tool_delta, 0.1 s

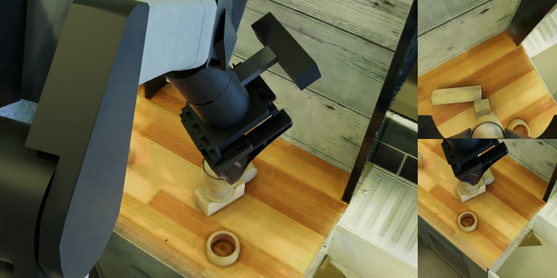R 16 546 392, 38 91 16, 44 -3 -90, 44. Camera 633, 0 79 62, 100 0 0

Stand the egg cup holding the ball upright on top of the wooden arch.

R503496503502502501489
